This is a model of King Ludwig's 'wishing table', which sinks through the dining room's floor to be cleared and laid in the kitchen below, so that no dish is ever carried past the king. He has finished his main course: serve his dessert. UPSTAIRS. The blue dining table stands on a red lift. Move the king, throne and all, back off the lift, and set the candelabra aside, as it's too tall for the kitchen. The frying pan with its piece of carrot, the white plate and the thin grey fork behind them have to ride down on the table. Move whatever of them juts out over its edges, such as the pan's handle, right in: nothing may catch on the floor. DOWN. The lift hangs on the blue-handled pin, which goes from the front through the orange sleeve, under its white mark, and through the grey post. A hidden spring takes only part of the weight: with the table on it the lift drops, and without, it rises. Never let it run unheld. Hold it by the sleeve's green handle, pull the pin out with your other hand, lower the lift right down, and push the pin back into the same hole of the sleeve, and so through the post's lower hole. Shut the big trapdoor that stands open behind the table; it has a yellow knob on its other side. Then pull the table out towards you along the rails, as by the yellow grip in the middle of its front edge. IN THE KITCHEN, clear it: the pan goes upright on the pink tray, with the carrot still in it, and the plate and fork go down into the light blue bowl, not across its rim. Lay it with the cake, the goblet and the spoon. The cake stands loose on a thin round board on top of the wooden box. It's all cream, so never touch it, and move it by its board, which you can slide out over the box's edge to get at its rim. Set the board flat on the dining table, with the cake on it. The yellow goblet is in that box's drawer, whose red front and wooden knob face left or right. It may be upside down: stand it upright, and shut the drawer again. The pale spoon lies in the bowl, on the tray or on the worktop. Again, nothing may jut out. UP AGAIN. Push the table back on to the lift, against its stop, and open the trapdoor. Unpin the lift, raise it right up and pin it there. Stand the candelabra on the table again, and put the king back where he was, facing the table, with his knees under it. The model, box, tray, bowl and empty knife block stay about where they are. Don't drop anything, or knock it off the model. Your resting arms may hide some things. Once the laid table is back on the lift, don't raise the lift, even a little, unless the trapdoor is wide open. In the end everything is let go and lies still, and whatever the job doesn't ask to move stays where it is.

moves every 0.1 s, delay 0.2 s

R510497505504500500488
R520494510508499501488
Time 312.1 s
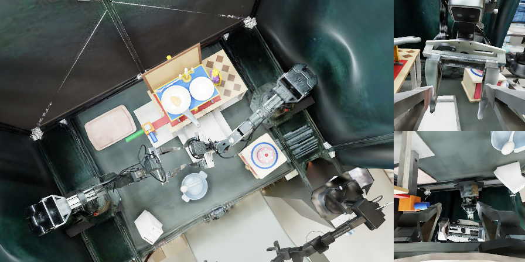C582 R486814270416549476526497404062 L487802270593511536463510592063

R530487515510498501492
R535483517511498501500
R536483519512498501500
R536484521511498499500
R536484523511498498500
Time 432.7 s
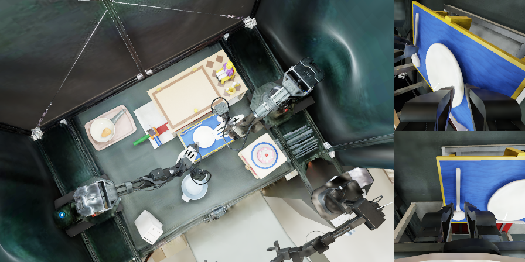C582 R530841307484594529412500453016 L501840286549567556546426549008

L501498501
L501498500
L500495501
L500490500
L500488500
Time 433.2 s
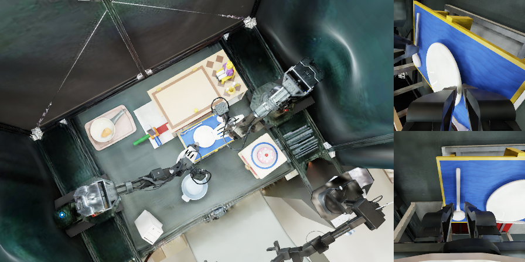C582 R530841307484594529412500453016 L501840286549567556546425548005

L502484500
L503484501
L504486501501499497496
L504487501501499497496
L504486501501499497496
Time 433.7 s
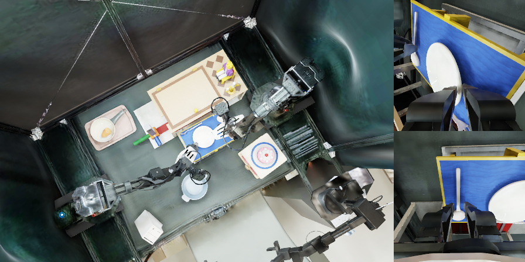C582 R530841307484594529412500453016 L500840286548568555548427549005

L505487501501500497496
L506487500501500497496
L504490500
L503494499
L502497499
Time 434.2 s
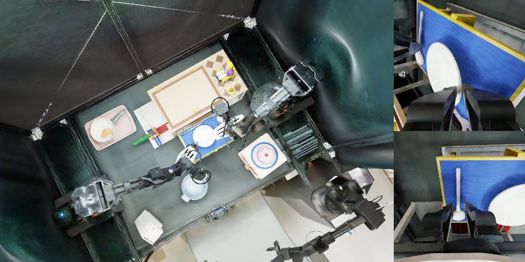C582 R530841307484594529412500453016 L501837286548567556546426549005

hold
hold
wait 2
L500492494
L500485489
L500485476496498502496
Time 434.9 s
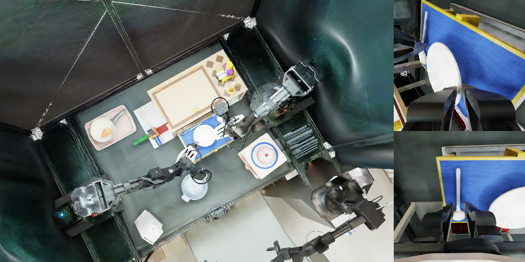C582 R530841307484594529412500453016 L501836286549567557545425549005

L501490465492496504496
L500495464491495505496
L499498462491494505496
L497498461491494505496
L497498458491495506496
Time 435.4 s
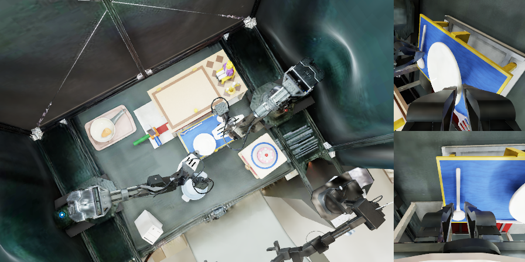C582 R530841307484594529412500453016 L501831275543573553547432556004

L498498471494497504496
L496498472495497503496
L492499469494495504496
L490499462492494505496
L494500471494497503496
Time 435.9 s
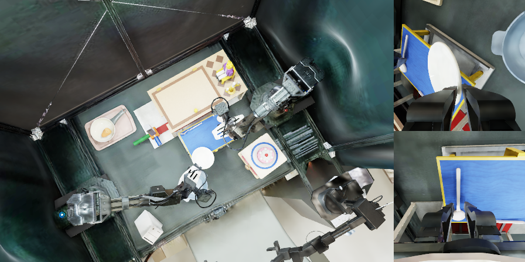C582 R530841308484594529412500453016 L499831260534581548547441566004

L493503472494497504496
L490506470493495504496
L487508463492494506496
L492505472494496504497
L495512475494496504497
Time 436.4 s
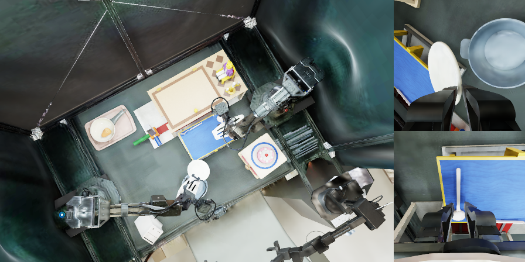C582 R530841308484594529412500453016 L495831246525588541546452574004

L495520474493495505496
L495525472492495506496
L496528476494497506496
L497530483496497504496
L498523492498498503496
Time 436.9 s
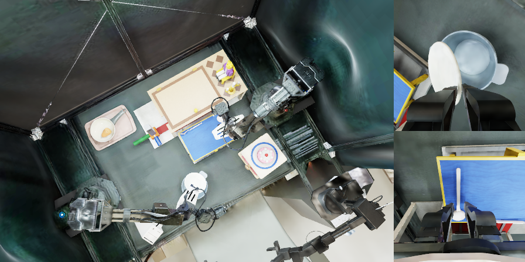C582 R530841308484594529412500453016 L493835234519592533544461581004

L498523496
L496525499
L495527499501499503497
L494522501501499503497
L494520501501500503496
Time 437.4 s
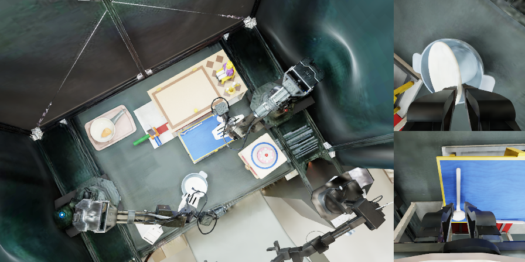C582 R530841308484594529412500453016 L494842230517594530542465584004

L494519502501500503496
L494520502501500503497
L494521501500500503496
L493520501500500503497
L494518502501500503497
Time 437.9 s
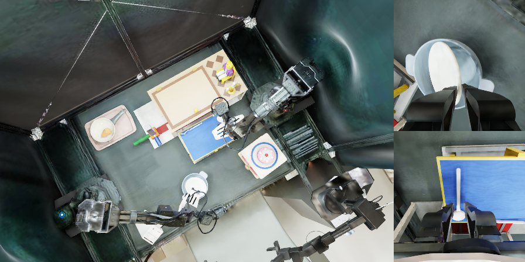C582 R530841308484594529412500453016 L494846229518594530542465584004

L493516502501499503496
L493514502501500504497
L494511502501500503496
L493512502501500504496
L493511501500500503497
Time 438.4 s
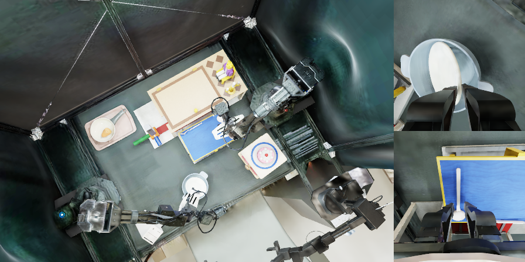C582 R530841308484594529412500453016 L494848229518594530542465584004

L494511501500500503497
L495508501
L497505501
L498503501
hold
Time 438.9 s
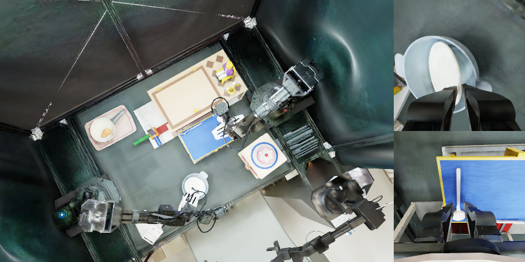C582 R530841308484594529412500453016 L493850229516594531543466583004

hold
hold
hold
R501490500 L500500501500500500514
R500479500 L500499500500500500514
R493473498501497502500 L499490499500500500511
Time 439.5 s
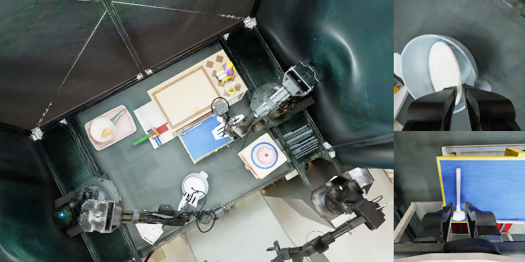C582 R531841308484594529412500453016 L492851229515594531543466583005

R487473496502494504500 L498479496
R483483496503490506500 L495465495
R482490495503487508500 L493454494500500498500
R483494494503487508500 L494453493
R484497493503486507500 L489455494
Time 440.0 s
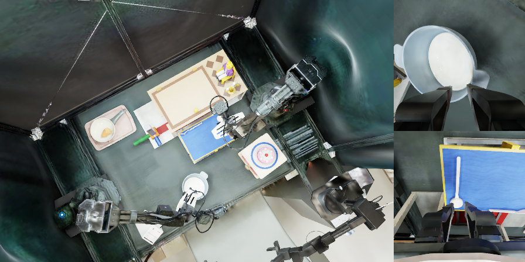C582 R529834309481593532414500449016 L490848230512594531544467584017

R485499495504486506500 L484457495500500498500
R484501496505486506500 L480457496
R489501497504490504500 L485471497
R489503497504490503500 L483472497
R487503496505488504500 L479470498
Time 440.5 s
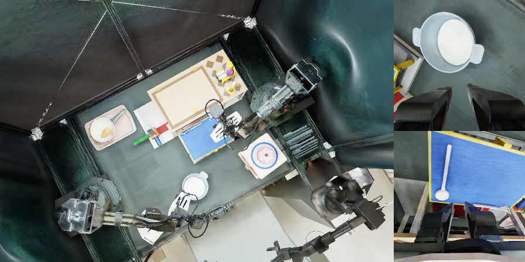C582 R521832307465588531426495433016 L483830228513594531543466584017

R485503496506487504500 L477467498
R482503495507484505510 L479469497500501498500
R478504495509481505510 L480472498
R475504495509480506507 L487481498
R474504495510480506500 L494491499
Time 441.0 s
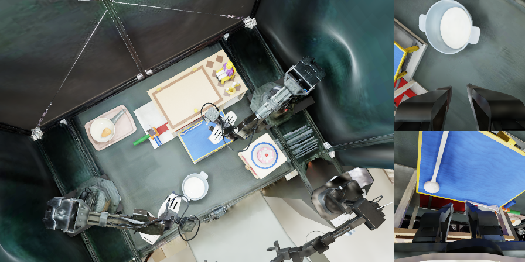C582 R515833307454583531440496420022 L474819227513594531543466584017

R474504496510480505500 L498497499
R475504497510482504500 L499497499
R481503498506487503500 L499498499
R485503499505489502500 L500498498
R487502498505490502500
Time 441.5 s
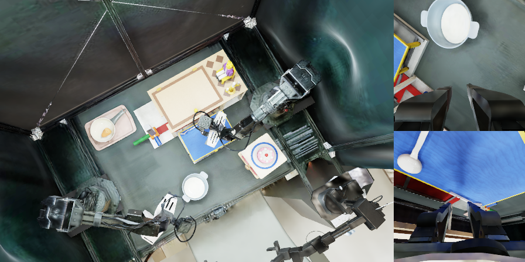C582 R504834305439575526465504407026 L472816227514594531543466584017

R488503498505491502500
R489503498505492502500
R492502499504494501500
R492502499503495501500
R492502499503494501500
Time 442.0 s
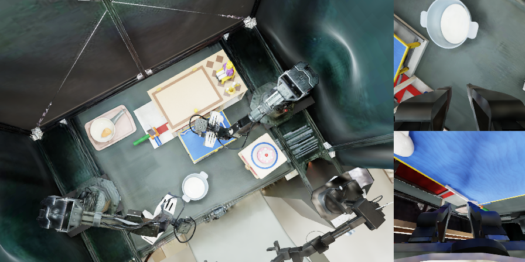C582 R499835305434572523477509403026 L471816227514594531543466584017

R491502498503494501500
R494502499503496500500
R496502499
R498501499
R497499499
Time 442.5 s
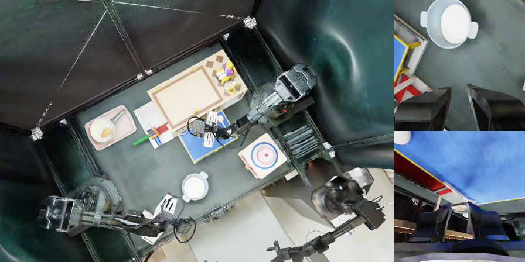C582 R497835304432570521483513402026 L471816227514594531543466584017

R497499499
R497499499
R498499498
R498499498
R498498498
R499499498
hold
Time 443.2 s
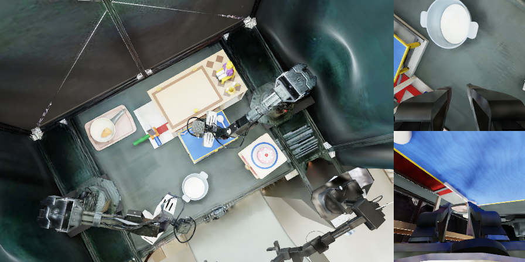C582 R496836305432570521484514402026 L471815227514594531543466584017

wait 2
R500503500
R500506500
R500506500
R501508500
R502510501
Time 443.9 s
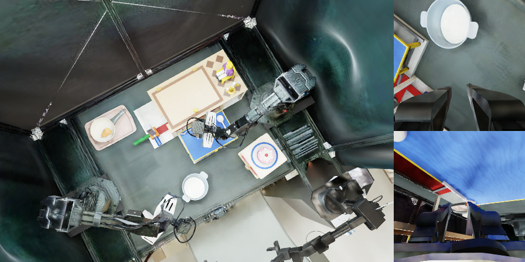C582 R496836304431570521484513402026 L471815227514594531543466584017

R503510501
R504510501500499499500
R504512503
R504512503
R504512504
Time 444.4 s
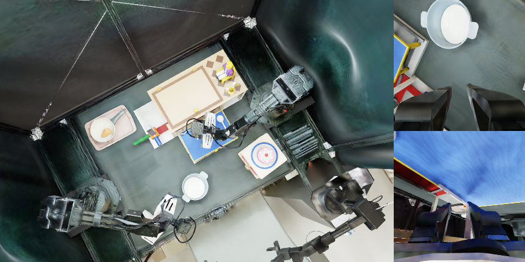C582 R495838303431569520484512402026 L472815227514594531543466584017

R505513504
R504512504
R504508504
R505508505
R500500500500500500500
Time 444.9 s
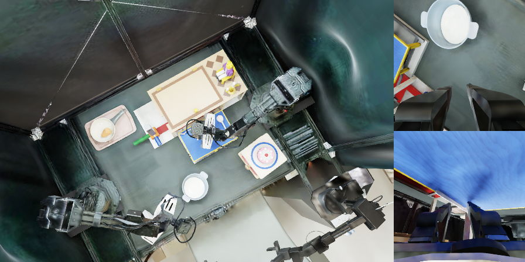C582 R495841303430569519485512402026 L472815227514594531543466584017

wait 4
R503501502500500500495
R504502505500500500495
R504503507
R505503508
R505503507500501499495
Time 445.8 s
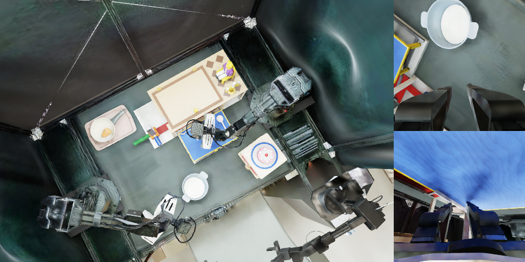C582 R494841303430569519486512402022 L472815227514594531543466584017

R505504508500501499495
R504504508500502499495
R503503508500502499495
R504504508501502499495
R504503507501502499495
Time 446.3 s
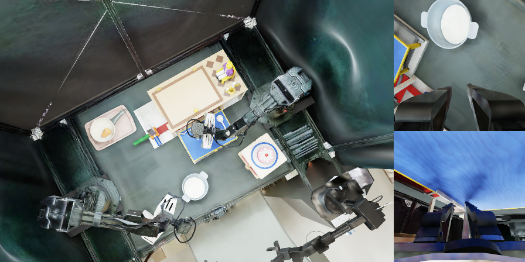C582 R494841303429569518487511402016 L472815227514594531543466584017

R504504506501501499495
R504503506500501499495
R503503504500501499495
R503503503500501499495
R503503502500501499495
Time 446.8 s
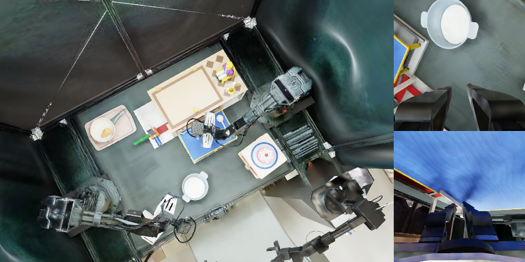C582 R494841304429568519486512402008 L472815227514594531543466584017

R503504501
R503503501
R503503501
R503503501500500499509
R503504501
R503503501
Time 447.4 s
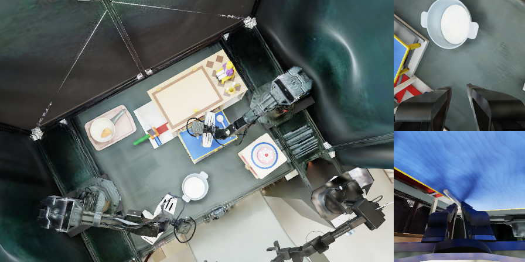C582 R494841304430568519485512402005 L472815227514594531543466584017

R502503501
R502503501
R500500500500500500500
hold
hold
R501502501
R501502501
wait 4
R505497493
R510493486
R514490480
R513487476
R509484477
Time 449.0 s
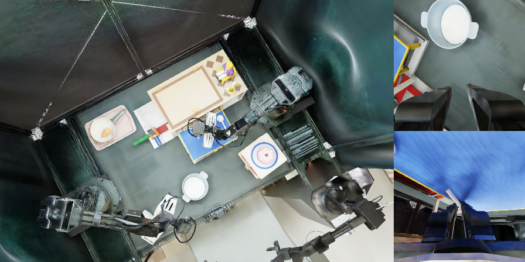C582 R497841304431569521483513402004 L472815227514594531543466584017

R504483480
R502484483499498502500
R501485484499498502500
R501485485499498503500
R501485484498498503500
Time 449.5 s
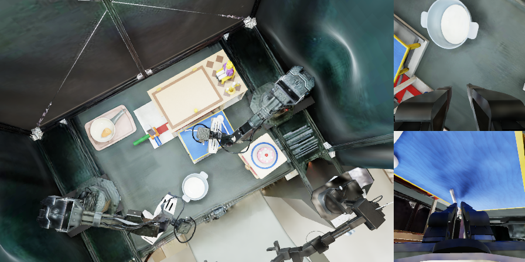C582 R502839298432570521484514402004 L472815227514594531543466584017

R501486484499498503500
R500486485499498503500
R499488487499498502500
R498489490498498502500
R497489491498498502500
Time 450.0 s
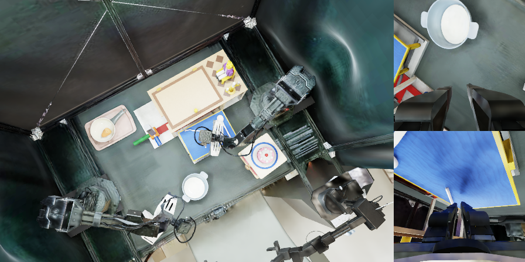C582 R503837295432570521484514402004 L472815227514594531543466584017

R497489492498499503500
R496490492499498503500
R496490492499498503500
R497492493
R498495496
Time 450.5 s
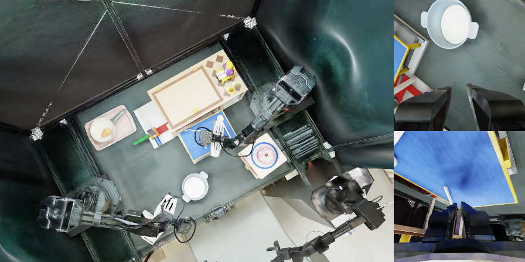C582 R503836294431570520484513402004 L472815227514594531543466584017

R499497498
hold
hold
hold
hold
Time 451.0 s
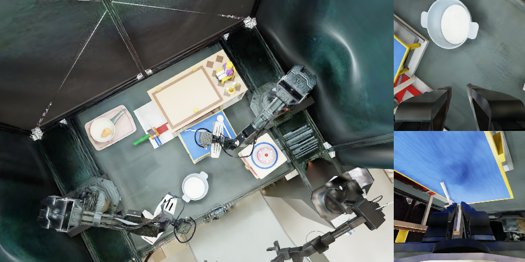C582 R503834293430569519485512402004 L472815227514594531543466584017

R499501504498499496523
R499502508497498492523
R498502515495499490514
R498503517495500490500
R498503514494500491500
R499503511495500492500
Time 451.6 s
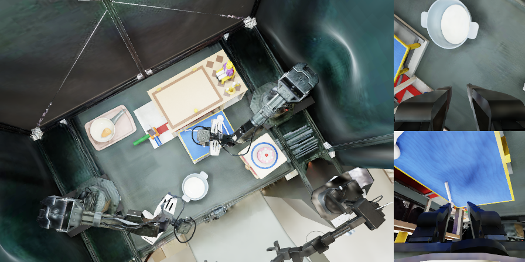C582 R503835295435575515490511401026 L472815227514594531543466584017

R498502507496500494500
R499502507496500494500
R499502508496500494500
R498502510496500494500
R498501507496501496500
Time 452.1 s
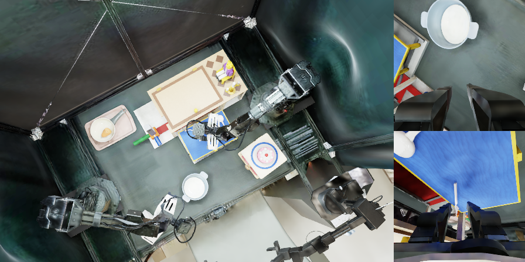C582 R503835299444582510494508400026 L472815227514594531543466584017

R498501504497501497500
hold
hold
hold
hold
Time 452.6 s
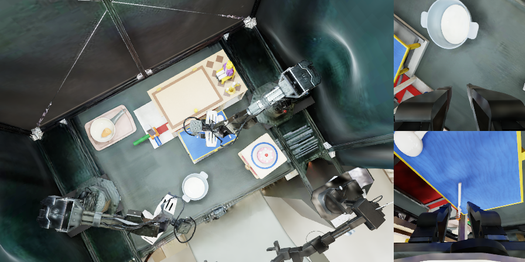C582 R502836301448585507495505400026 L472815227514594531543466584017

hold
hold
hold
hold
hold
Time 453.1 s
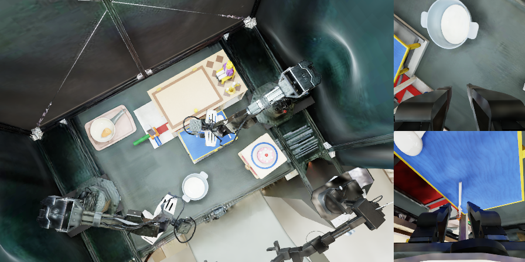C582 R502836301448585507494504400026 L472815227514594531543466584017

R501505500
R500507500
R501508500
R502511501
R503514502
R504514502
R505514503
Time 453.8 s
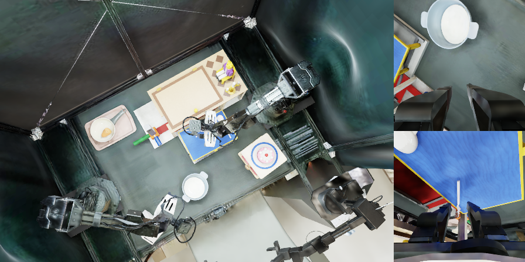C582 R501836300447584506494503400026 L472815227514594531543466584017

R505514503
R505515503
R505515503
R505515503
R505514503
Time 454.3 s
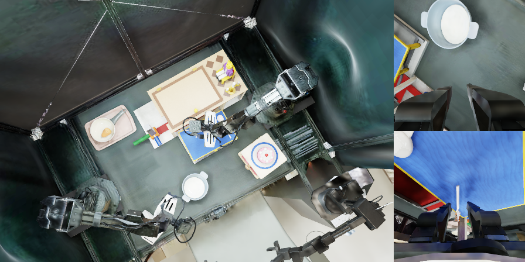C582 R501839300446584506495503400026 L472815227514594531543466584017

R505511503
R505509503
R506508503
R506508503
R506508503
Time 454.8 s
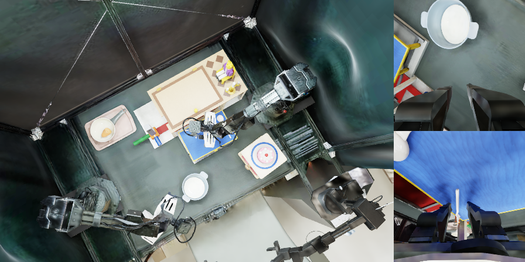C582 R501841300446584506495503400026 L472815227514594531543466584017

R505507503
R500500500500500500500
R500500500
R501501501
R502499501
R502500501
R504499502500500500495
R507500504500500499495
R506500504500500499495
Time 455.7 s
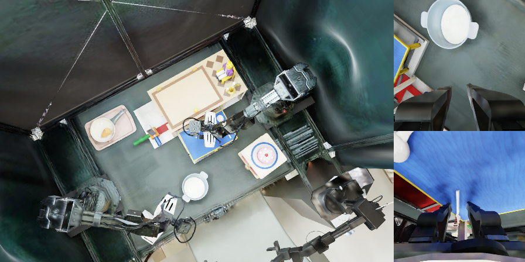C582 R501842300446584506494503400025 L472815227514594531543466584017

R504500503500500500495
R502500503500500500495
R502499503500500500495
R502500503501501500495
R502500503500501500495
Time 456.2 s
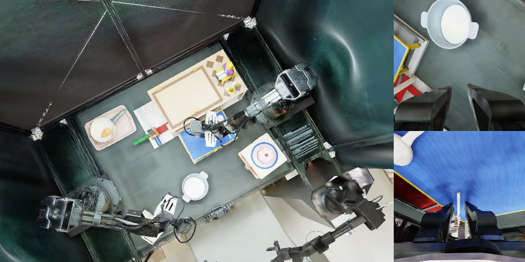C582 R502842301447584505495503400017 L472815227514594531543466584017

R501499502500500500495
R501500501500500500495
hold
hold
hold
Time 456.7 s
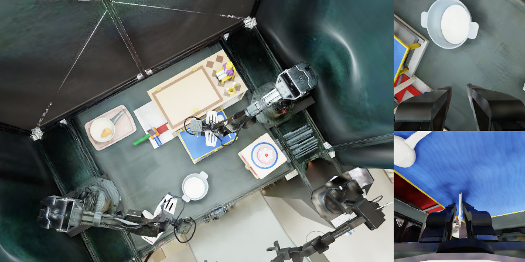C582 R502842301447584506495503400007 L472815227514594531543466584017

hold
hold
R499500499500500500495
R499501499500500500495
hold
hold
